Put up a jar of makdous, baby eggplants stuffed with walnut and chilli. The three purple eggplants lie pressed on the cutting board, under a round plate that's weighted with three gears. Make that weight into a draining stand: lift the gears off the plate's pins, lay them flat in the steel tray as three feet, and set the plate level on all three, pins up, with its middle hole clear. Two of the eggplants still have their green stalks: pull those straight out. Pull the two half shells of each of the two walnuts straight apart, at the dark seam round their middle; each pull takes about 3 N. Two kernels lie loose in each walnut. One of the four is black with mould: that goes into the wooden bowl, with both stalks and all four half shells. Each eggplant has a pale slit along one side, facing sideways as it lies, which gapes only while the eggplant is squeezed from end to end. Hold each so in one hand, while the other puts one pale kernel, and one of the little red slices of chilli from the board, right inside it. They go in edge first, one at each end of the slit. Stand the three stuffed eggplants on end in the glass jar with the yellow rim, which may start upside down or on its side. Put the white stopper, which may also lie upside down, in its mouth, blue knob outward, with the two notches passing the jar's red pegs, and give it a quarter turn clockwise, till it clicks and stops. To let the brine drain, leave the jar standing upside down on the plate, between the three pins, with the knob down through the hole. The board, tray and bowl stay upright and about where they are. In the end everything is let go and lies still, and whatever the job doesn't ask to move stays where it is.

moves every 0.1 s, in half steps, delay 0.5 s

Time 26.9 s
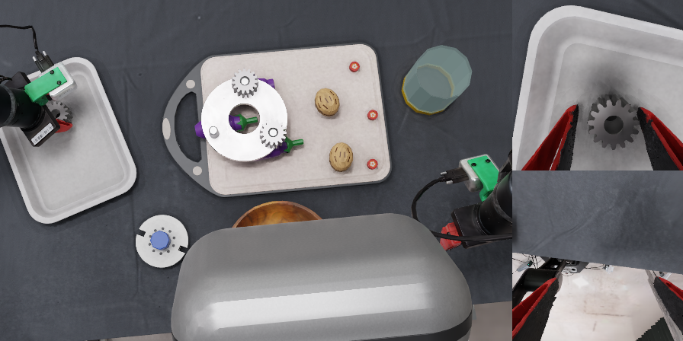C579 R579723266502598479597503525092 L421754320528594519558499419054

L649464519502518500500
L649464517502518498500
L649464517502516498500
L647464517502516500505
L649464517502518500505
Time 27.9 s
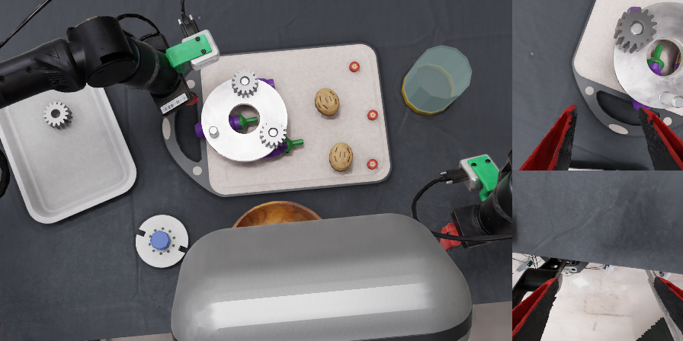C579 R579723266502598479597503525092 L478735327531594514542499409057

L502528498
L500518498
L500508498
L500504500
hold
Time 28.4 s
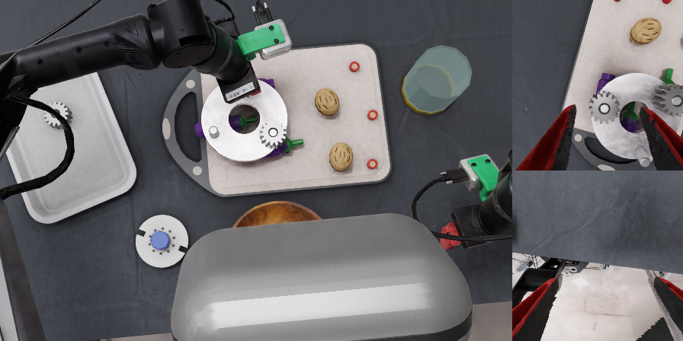C579 R579723266502598479597503525092 L499732330532594512536500407058

L498504500
hold
hold
hold
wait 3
L496518498
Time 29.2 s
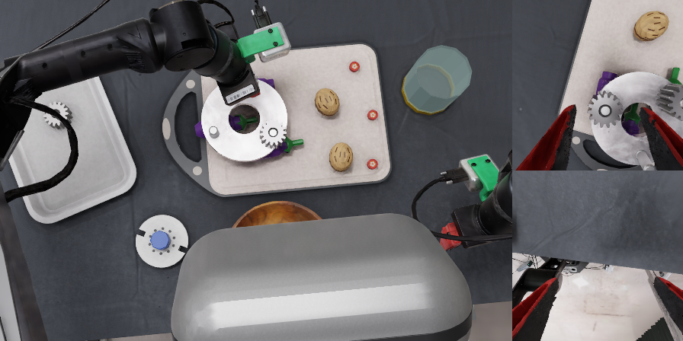C579 R579723266502598479597503525092 L498734330532594512537499407058

L494536497
L496546496
L496542498
L498534500
L500530500
L502518500500502500472
L506506501500502500472
L506498501500500498484
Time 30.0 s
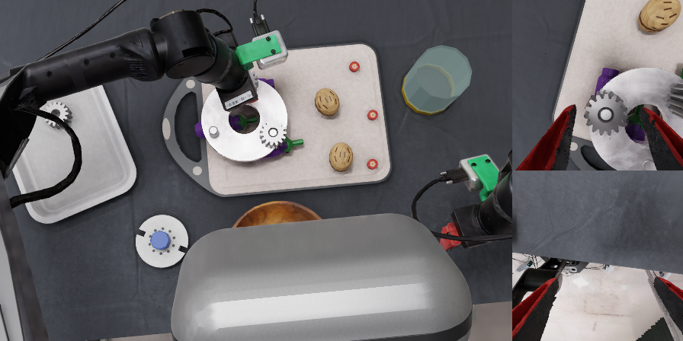C579 R579723266502598479597503525092 L497741329531594512536500407058

L506498501500500498489
L506498501500500498489
L506498501500500498489
L504498500
L504498500
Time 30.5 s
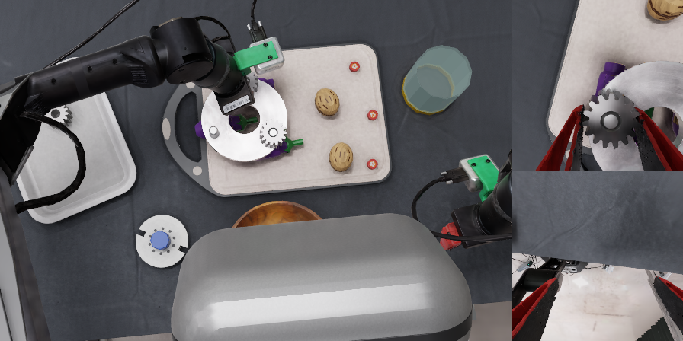C579 R579723266502598479597503525092 L496746329531594512536500407042

L504498500
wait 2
L502480500
L502462500
L498446502
L496442504
L488440501
L480438500
L437466486
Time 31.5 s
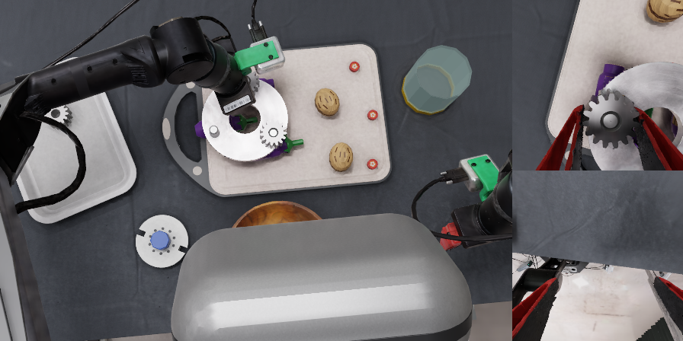C579 R579723266502598479597503525092 L497745329532594512536499407042

L398496472
L366520456500496504490
L354530451500494504490
L356530449500494504490
L358528450
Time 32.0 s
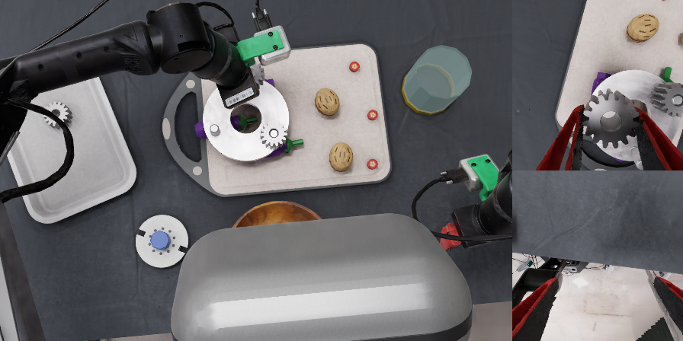C579 R579723266502598479597503525092 L498732328534593511534499406042

L359528448
L359528446
L359528444
L359526444
L359526442498494502490
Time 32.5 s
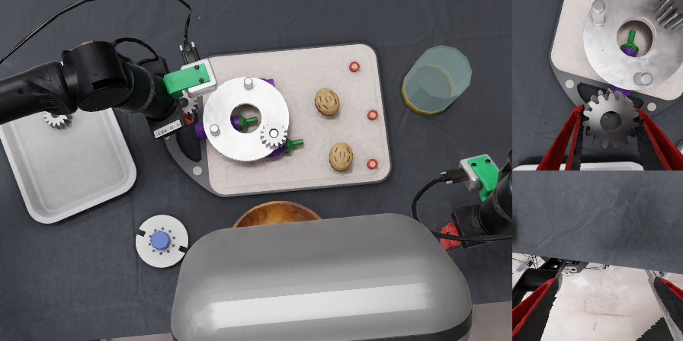C579 R579723266502598479597503525092 L471737316533594511534499406042

L361526440498494502490
L379532448496494502490
L394538455496492504490
L436544474498494504490
L471548485
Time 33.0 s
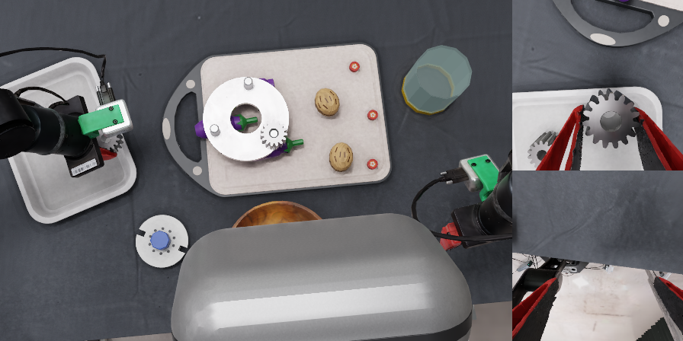C579 R579723266502598479597503525092 L441743304533594512533500406042

L493540493
L500530496
L498514498500500500514
L496506498500500500513
L494500497498500502509
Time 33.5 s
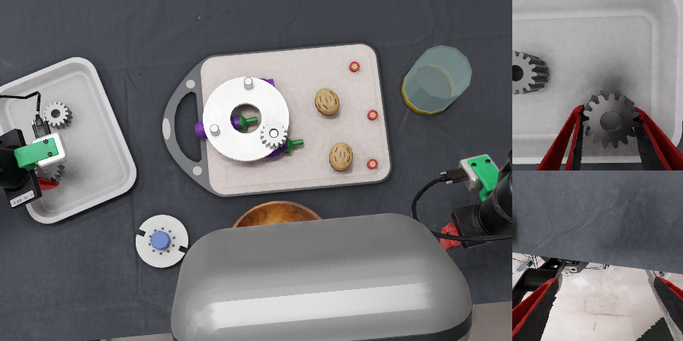C579 R579723266502598479597503525092 L419753295532594512536500407042

L492502497
L492502497
L494500497
L494500495
L496500498
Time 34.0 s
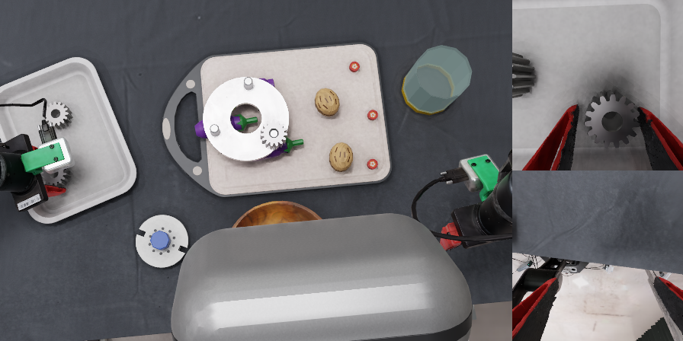C579 R579723266502598479597503525092 L420757294533594512536500407053

hold
hold
L500472500
L504446500
L547442511502508500500
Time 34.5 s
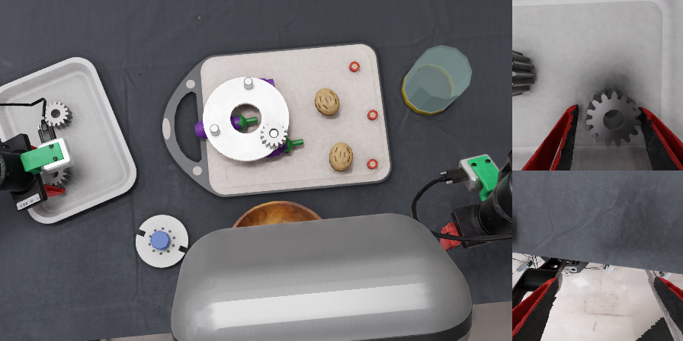C579 R579723266502598479597503525092 L419757294532594512536499407054

L585456517502514500500
L627466521502524498500
L644468524502526498500
L648468525502526498500
L650468525502528498500
L650470523502528498500
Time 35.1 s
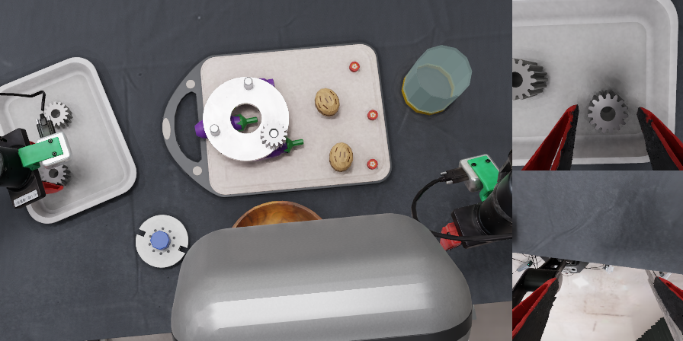C579 R579723266502598479597503525092 L423749295531594510535499406054

L650468523502528498500
L650468523500526498505
L650468523500526498505
L649468521502526498500
L649468519500526498500
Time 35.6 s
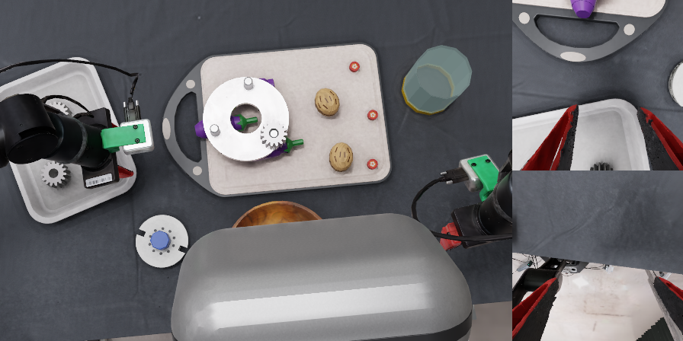C579 R579723266502598479597503525092 L455742300532594505517499401054

L635470516500522498500
L621474514500520498500
L578496506500514498500
L546516503500508498500
L516524500
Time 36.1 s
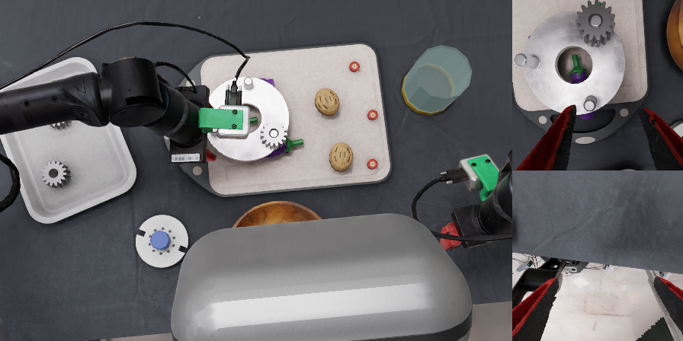C579 R579723266502598479597503525092 L488735306533594498496500400058

L506526497
L504516496
L504508496
L504502498
L504502498
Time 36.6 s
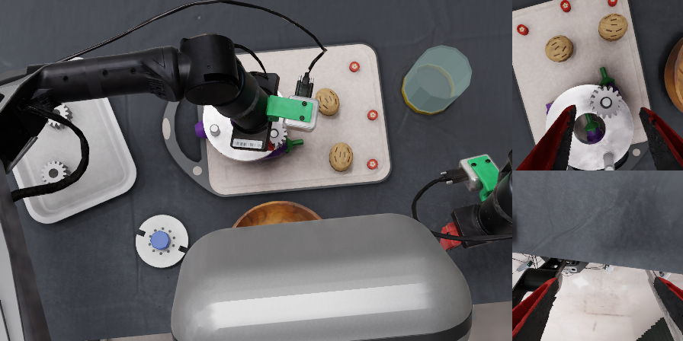C579 R579723266502598479597503525092 L508732309534594495484500401058

L504502498
L504502498
hold
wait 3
L502524498
L502548498
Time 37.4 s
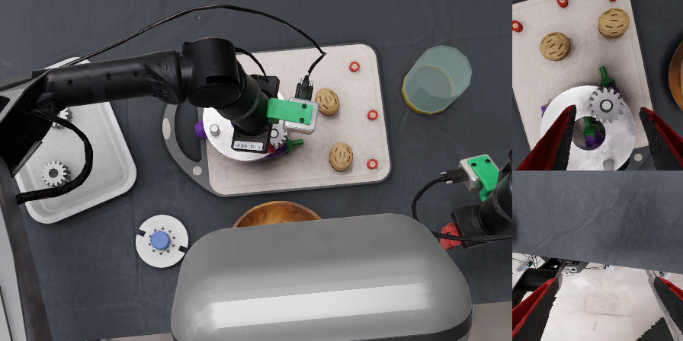C579 R579723266502598479597503525092 L508735308534594494484499401058

L505556494
L505550494
L504526496500500500472
L502508496500500500472
L502500500500500500484
L502498500500500500489
L502498500500500500489
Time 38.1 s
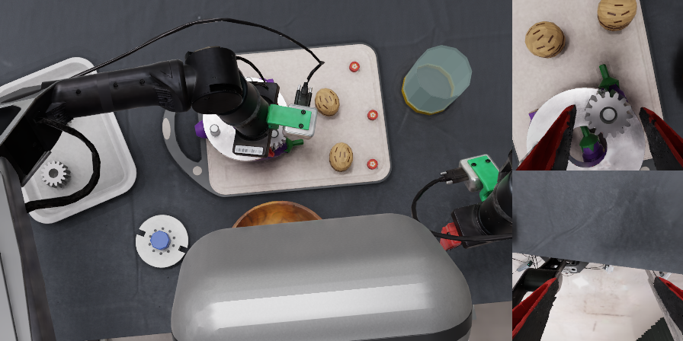C579 R579723266502598479597503525092 L508743309533594494484500401058

L502498500500500500489
L502480500
L500462500
L500446504
L498442504
L494440503
L487436505
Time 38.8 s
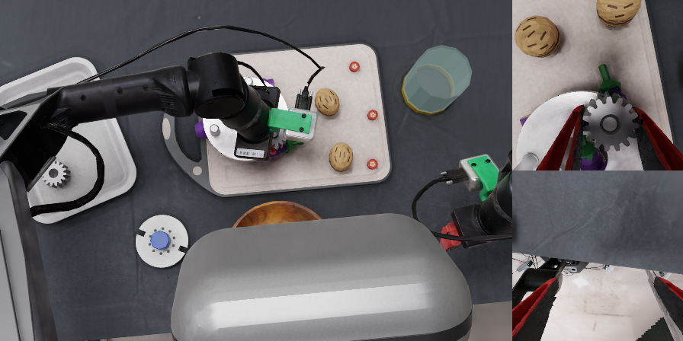C579 R579723266502598479597503525092 L509746308533594494484500401042

L441458504502492500490
L399484502502488500490
L361506498500482502490
L352512497500480502490
L354518493500482500490
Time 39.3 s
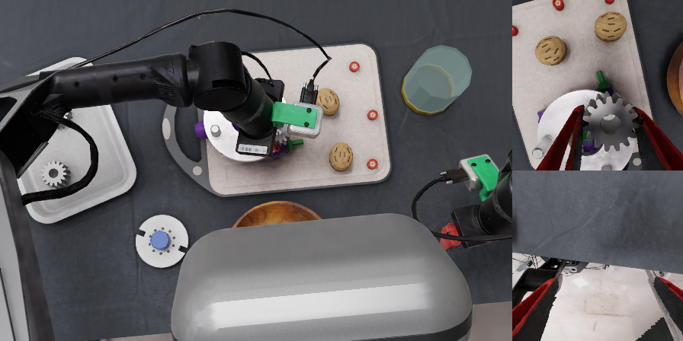C579 R579723266502598479597503525092 L509734307533594494483499401042

L356524494500482500490
L356534492500482500490
L360540492500482500490
L360548490500482500490
L364552490500482500490
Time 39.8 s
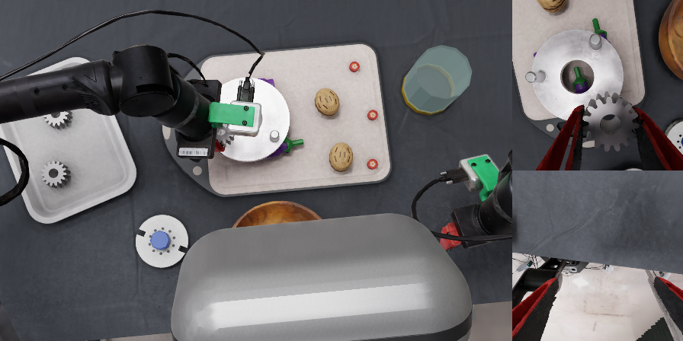C579 R579723266502598479597503525092 L485732306533594497492499400042

L380554490500482502490
L402554490498486502490
L444552494500492500490
L478550498
L496538498
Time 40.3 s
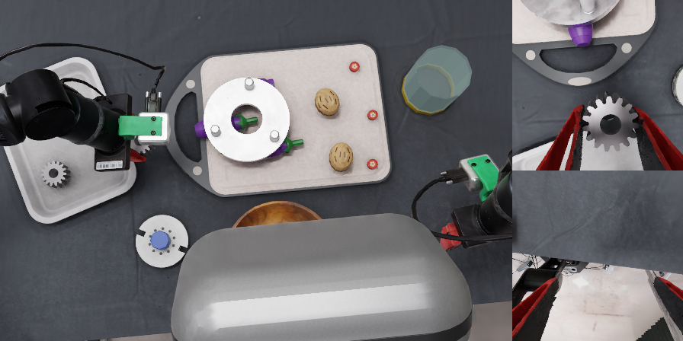C579 R579723266502598479597503525092 L454742304534594501502500400042

L502528500
L502512504500500498514
L502502504500500500513
L500498504500500500509
hold
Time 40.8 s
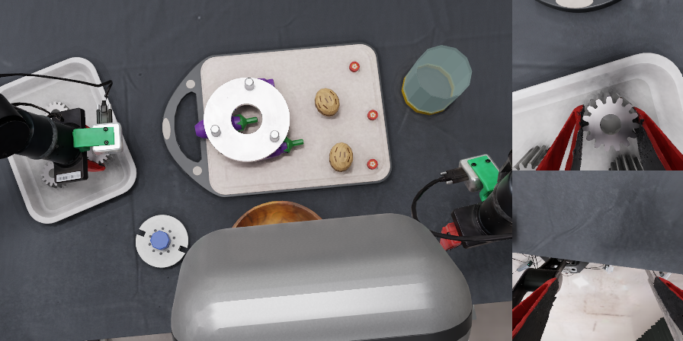C579 R579723266502598479597503525092 L438755302533594503510500401042

hold
hold
hold
hold
hold
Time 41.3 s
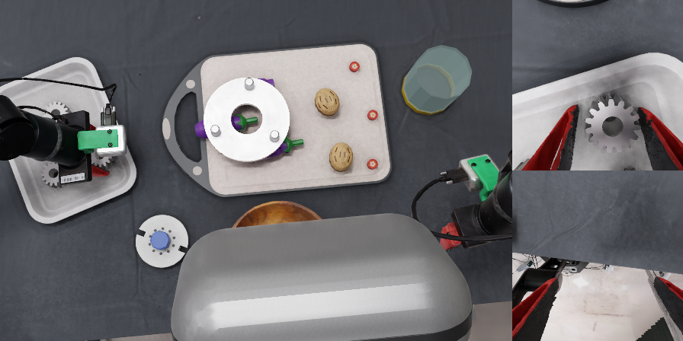C579 R579723266502598479597503525092 L439757302534594503510499400053

L500474500
L502448500
L538434504502504502500
L568438503502506504500
L608442503502512504500
L630442505502516502500
L638450506504520502500
L638458506504518504500
L642472504502518504506
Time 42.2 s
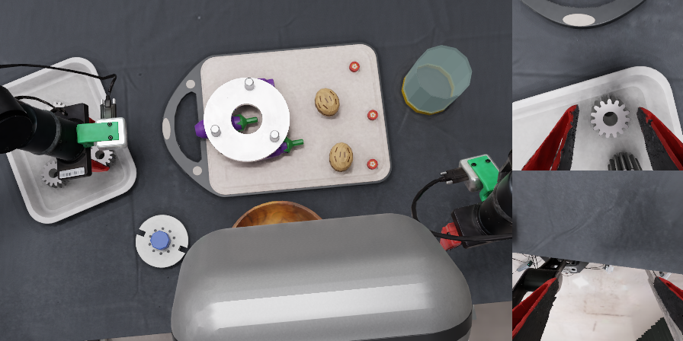C579 R579723266502598479597503525092 L442748303533594503511499401053

L646480503502520504506
L633488501502516504500
L616492502502514504500
L572508501500510502500
L538522500
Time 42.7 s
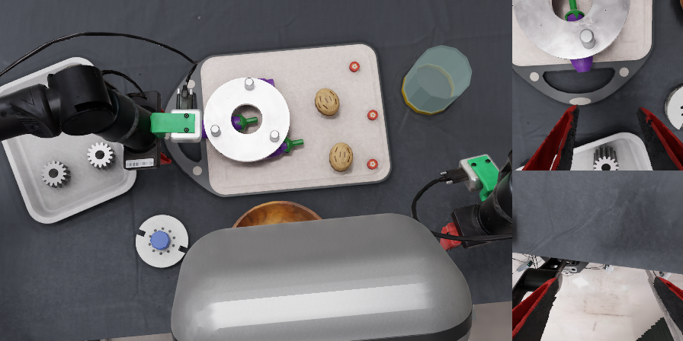C579 R579723266502598479597503525092 L471737304529596500501499400055

L510528499
L502528496
L502516496
L502506498
hold
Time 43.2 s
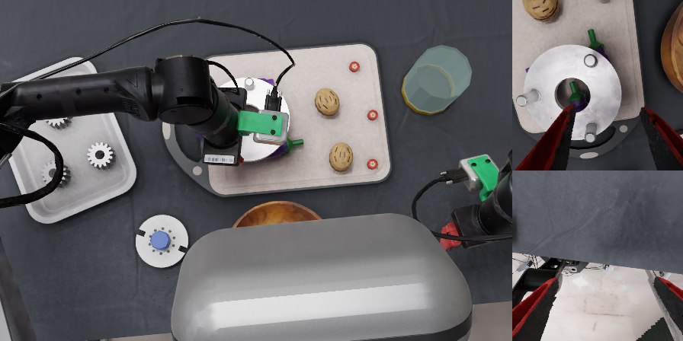C579 R579723266502598479597503525092 L496735305526596497490500400059

hold
L502502498
L502502498
L502502498
hold
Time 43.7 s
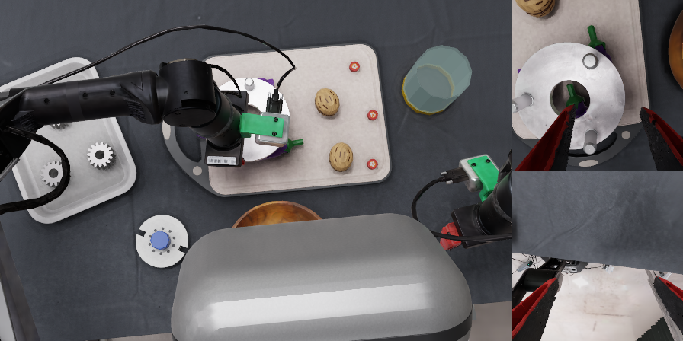C579 R579723266502598479597503525092 L496739305526597497491499400059

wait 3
L500518498
L500536496
L501542494
L501538494
L500532498
L502530500
L502518500500500500471
L502506500500500500471
L502498500500500500484
L500500498500500500486
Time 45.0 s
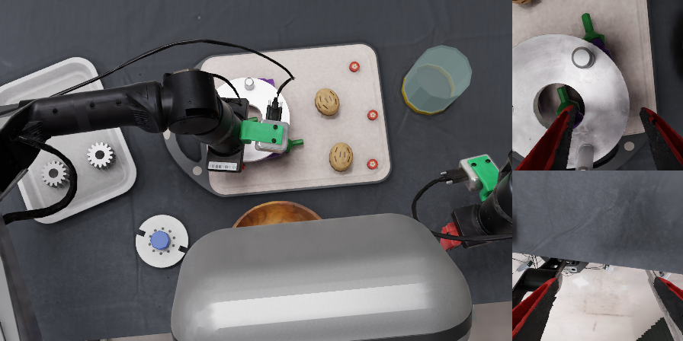C579 R579723266502598479597503525092 L496747304525597497490500400059

L500498498500500500486
L500500500500500500486
L500500500
L498474500
L496450500
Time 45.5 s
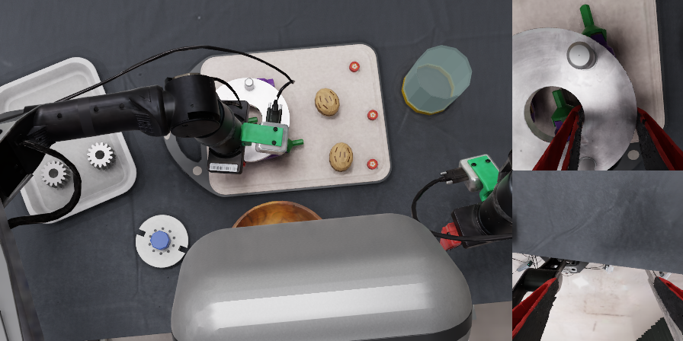C579 R579723266502598479597503525092 L496750304525597498490500400045

L454452499502486500490
L409466507506474503490
L363490504504462504490
L351498501504458504490
L352498497504458502490
L354500491504458500490
L354500493504458500490
L352500493504458500490
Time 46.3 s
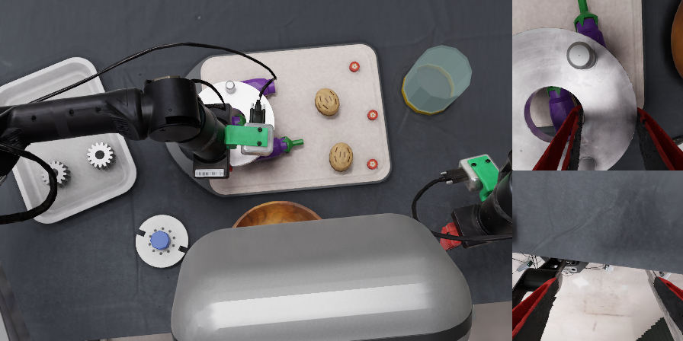C579 R579723266502598479597503525092 L487744301525597498501498400045

L362498494504460500490
L370498493504462500490
L406514495504472500490
L436530500502482500490
L474532501502492498490
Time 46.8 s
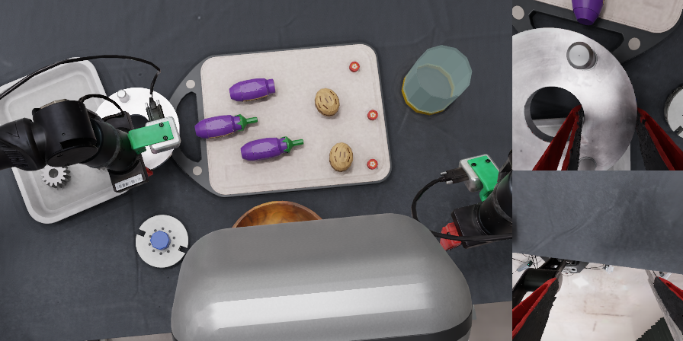C579 R579723266502598479597503525092 L458745299523597506532499405045

L493524505
L497516508
L497514508
L501508506502500500514
L502504504502500500514
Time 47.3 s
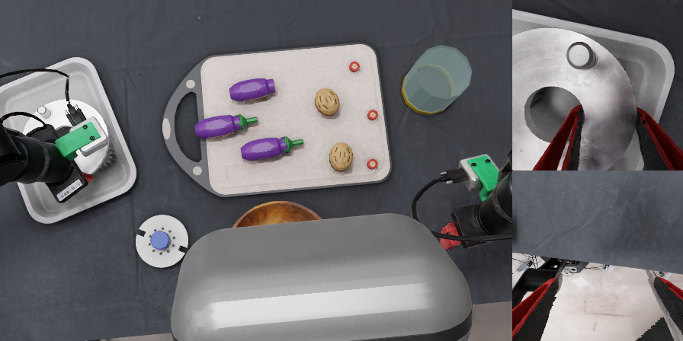C579 R579723266502598479597503525092 L432750296520597513557499418045

L500502502502500500511
hold
hold
hold
hold
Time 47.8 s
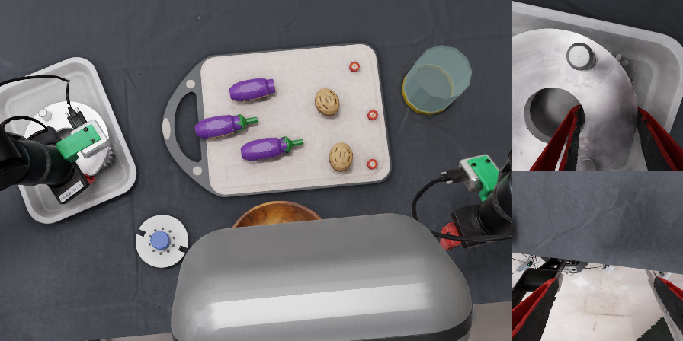C579 R579723266502598479597503525092 L432753297521597514557500418052

R472508519501486512494 L500474502
R446516539501470526494 L502446502
R413526562504456541486 L530424517506514482500
R396532572505448547488 L557420530511524467500
R386534579511446549483 L590438543517528455492
R384536577515446550489 L612456549519532452492
R384536575519446548484 L626496545517528455493
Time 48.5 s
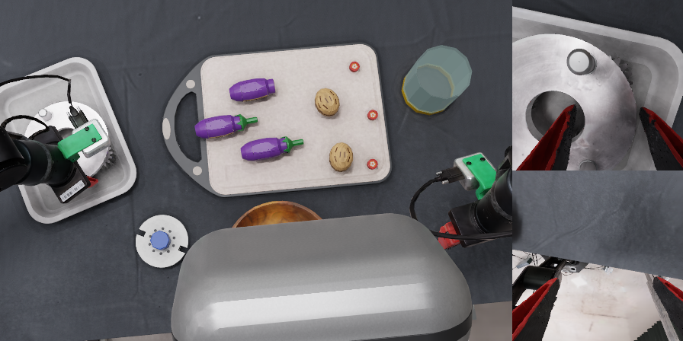C579 R576724268498598479594509532088 L432751297521597515556500417058

R384536573523448549488 L637526538514524461500
R382536573527448549483 L630540525511522467500
R382536571529450547489 L618536522509518471500
R381536568533454548484 L583534514504512482500
R379536568535458548488 L556532508501506490500
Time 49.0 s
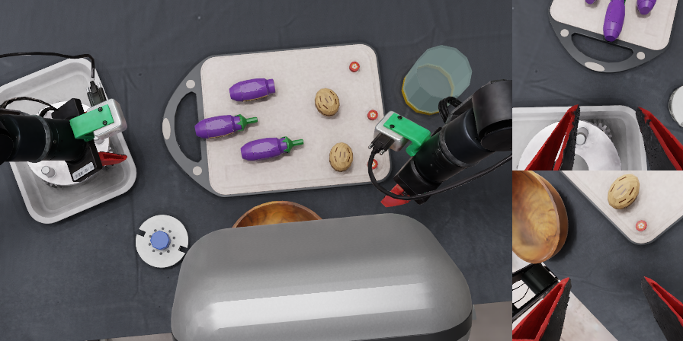C579 R551730287467592481557536574064 L452737306554582517534497406051

R392534559534464542486 L534524503
R401532548531470535491 L520520502
R425530523518482522494 L512510501
R447532505505494509500 L506502501
R467526493
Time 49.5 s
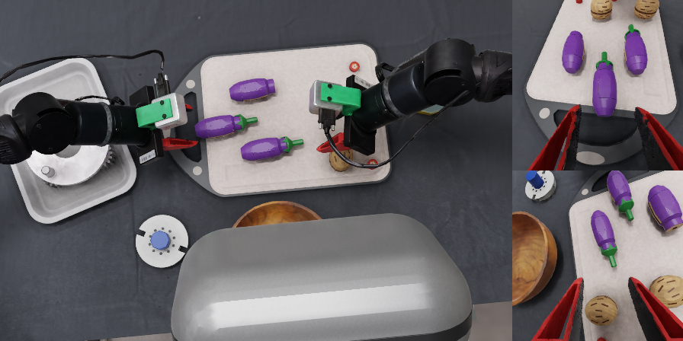C579 R524738308437576485502520598039 L477744312574566514519500402049

R477522492
R487512493
R492508497
R496504500
hold
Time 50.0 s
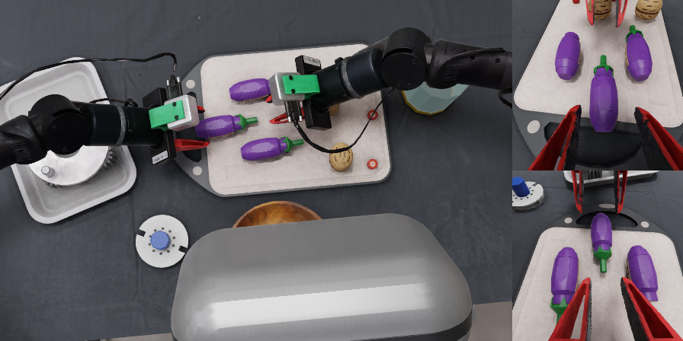C579 R507745318425565487482499598027 L481747312575564514519499402049

hold
hold
hold
hold
hold
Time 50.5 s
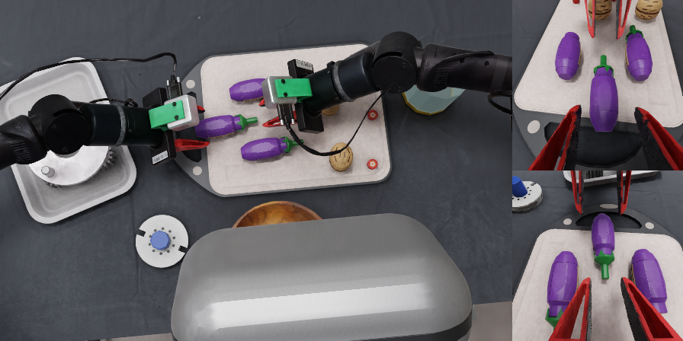C579 R504747317425565486482500598027 L481747312575564514518499402049

hold
R492512499500498502500 L508512505500498500500
R484526498500496502500 L517524508
R479530494 L524530504498498500500
R477528490498496500500 L522528502
R479522490 L518526502
R481520492 L516524502
R487512493498500500473 L510516499500498500478
R492506495498500500473 L504506498500498500478
R498500498498500500487 L498502498500500500488
R498500498498500500493 L498504500500500502493
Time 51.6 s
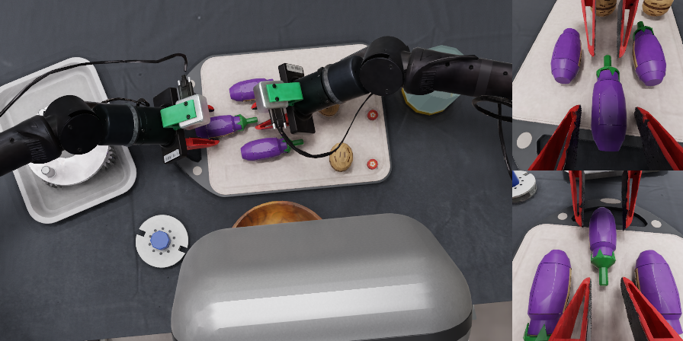C579 R501753317425564485479498598027 L484752314575564515520500402049

R506500501498500500493 L494504497498500502493
R516500502500500500493 L492502497500500500493
R522500504 L490500497
R526500505 L488502495
R531502507 L482502496
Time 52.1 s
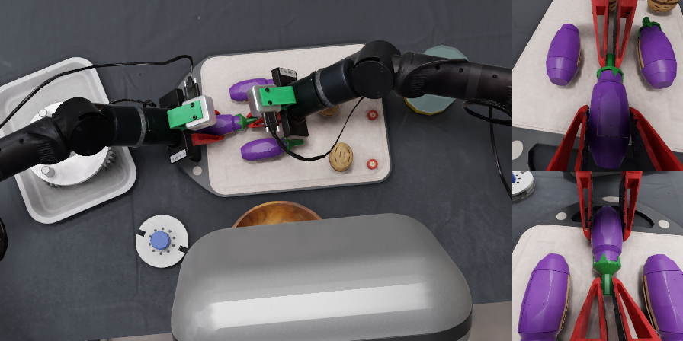C579 R499755316425564484479499598008 L486755314575564516521500402034

R535502512 L478504498
R529504511 L478504500
R527504511 L478506500
R517504508 L484504500
R510502503 L492504499
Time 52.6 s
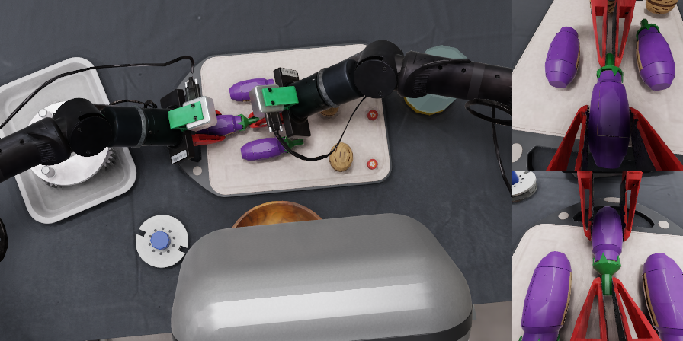C579 R500754316424563484478498597008 L487754314576563516520501402034

R506500501 L492504499
R506500501 L494502499
R506500503 L496500500
R504500502
hold
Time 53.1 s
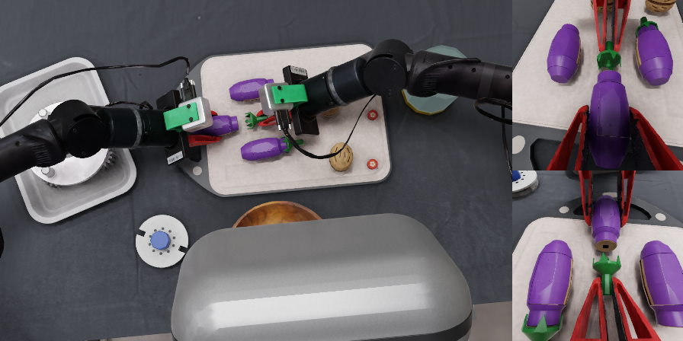C579 R503754317424563484479499598008 L485754314575564516520501402034

hold
hold
R504474498
R506450497
R509432467502490498493
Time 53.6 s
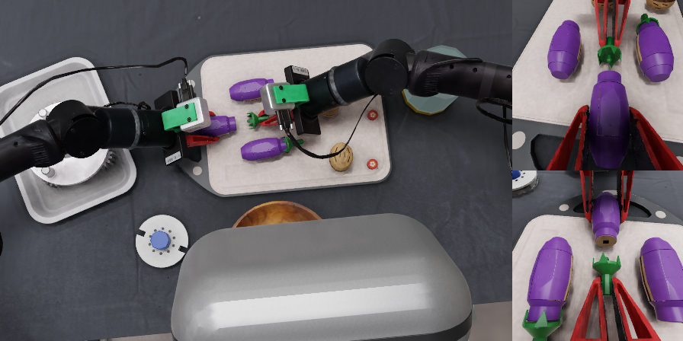C579 R504755317425564484479499598008 L484755314575564516521500402034

R512428437504482496493
R512432405505476494493
R515438393505474494493
R514464383504470496493
R512490377504470496493
R510520378500472496493
R508538376498472496493
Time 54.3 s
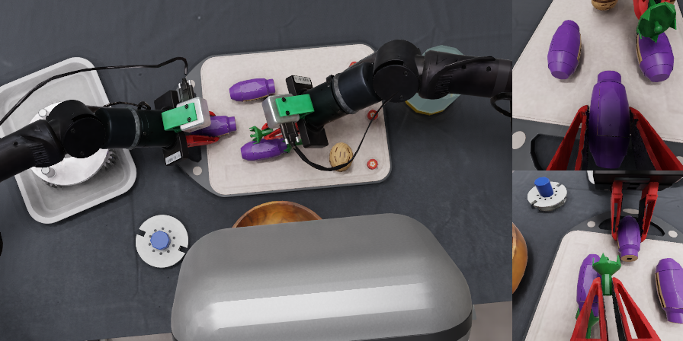C579 R506743307428566478471500596008 L484755314575564516521500402034

R500554403498480498493
R488556422496486500493
R485554452496492500493
R483548470
R487528485498500500514
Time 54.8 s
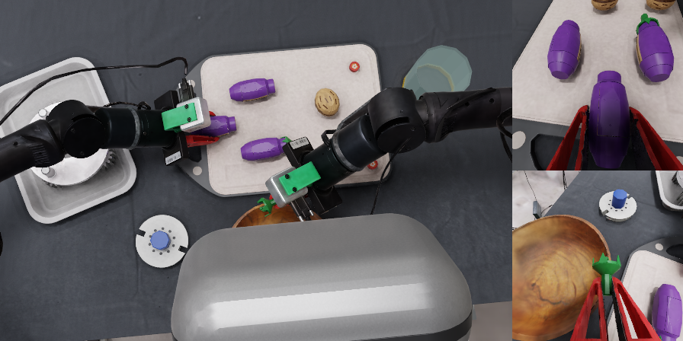C579 R510739279438570465448498586008 L484755314575564516521500402034

R491510489498500502514
R492502495500500502511
R494502497
R494500495
R494500495
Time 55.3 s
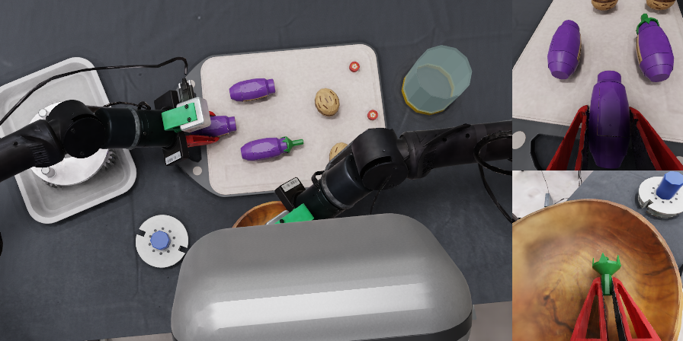C579 R509751268442571459441499581008 L484755314575564516521500402034

R496500498
hold
hold
hold
R508476505 L500500500500500500514
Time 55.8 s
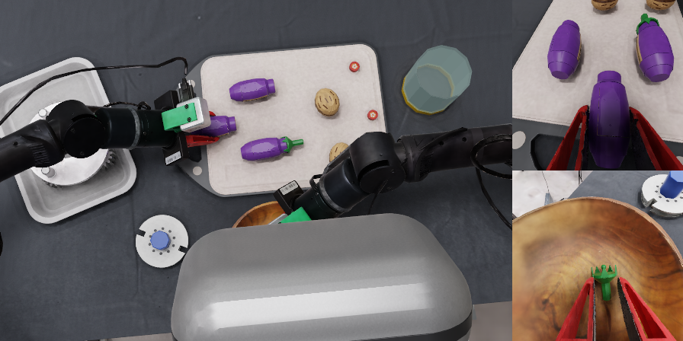C579 R508752267443571459441499581021 L484755314575564516521500402034

R515450512 L500502500500500500511
R523438534502504498500 L490478495500500500507
R532440561504512496500 L483452492
R543450597505524494500 L512432477
R550458624507534491500 L550424467
R556482642507538491500 L579454454504506498500
